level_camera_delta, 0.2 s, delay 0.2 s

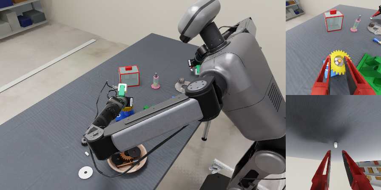R 361 860 1397, -8 84 54, -99 0 -15, 29. L -100 780 927, 7 55 83, 100 1 -9, 29. Camera 906, 0 63 78, 100 0 0

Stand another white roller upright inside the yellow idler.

R500500500500500500501 L499499498500499500501
